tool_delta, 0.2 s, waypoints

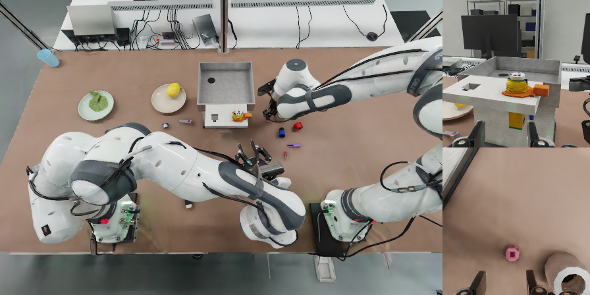R 256 862 499, -1 100 -2, 81 2 58, 41. L 91 667 259, -28 17 95, 96 0 28, 42. Camera 937, -1 94 35, 100 1 0

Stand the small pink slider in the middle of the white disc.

R506502510498501500501 L500500500500500500499
